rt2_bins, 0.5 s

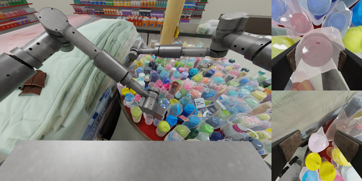R 693 131 264, 46 40 -79, 64 -77 -1, 65. L 368 -102 172, 14 -9 -99, -58 -81 0, 50. Base. Head 0 49. Camera 83 -1 751, 66 0 -75, 0 -100 0

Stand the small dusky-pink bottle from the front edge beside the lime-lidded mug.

0 128 128 128 128 128 128 45 131 125 214 125 127 128 116 128 128 128 128 128
